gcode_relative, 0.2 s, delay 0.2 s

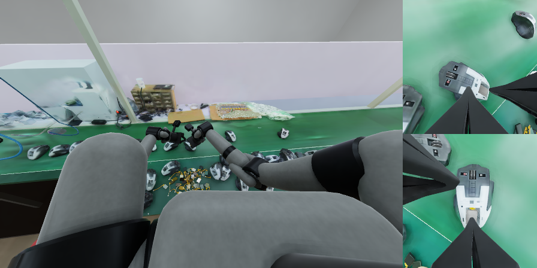R 546 119 65, 33 35 -88, 66 -75 -6, 0. L 570 173 81, 45 -57 -69, -42 -81 40, 0. Base. Camera 64 61 654, 70 0 -72, 1 -100 1

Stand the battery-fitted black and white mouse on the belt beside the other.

T1 G91 G1 X-0.3 Y-0.6 Z-0.3 A-0.4 B-0.1 C-0.1 S40.0
T2 G91 G1 X-5.2 Y1.9 Z2.3 A-0.2 B0.5 C-0.3 S40.0
